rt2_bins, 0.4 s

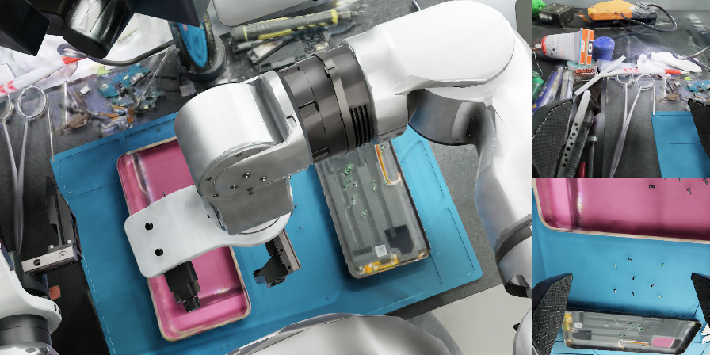R 190 -35 45, -1 0 -100, 100 -8 -2, 82. L 292 134 84, 92 -17 -36, -17 -98 4, 82. Camera 97 -2 745, 17 -9 -98, -46 -89 0

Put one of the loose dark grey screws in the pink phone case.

0 128 127 128 128 127 126 0 128 128 128 128 128 128 0
